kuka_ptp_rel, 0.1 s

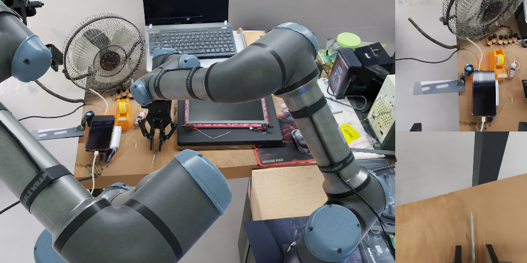R joints -48 -134 -80 -84 123 -134, 435 112 15, -66 15 -73, 22 98 0, 26. L joints -44 -54 -110 -87 70 42, 374 367 413, 46 -1 -89, -1 -100 1, 88. Camera -391 25 1032, 66 -4 -75, -6 -100 0

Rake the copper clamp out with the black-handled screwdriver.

R: PTP_REL {A1 -0.38, A2 -0.38, A3 1.02, A4 -0.93, A5 -0.24, A6 -0.49}
R: GRIP(25.2)
